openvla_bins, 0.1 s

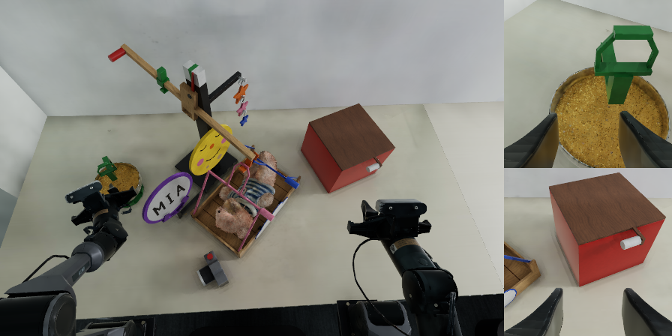R 281 87 662, -1 -48 88, 100 -1 1, 40. L -411 67 810, -43 -42 80, 86 -46 22, 40. Camera 895, 2 -48 -88

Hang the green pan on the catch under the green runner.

128 128 128 128 128 128 104 129 126 129 128 128 128 102
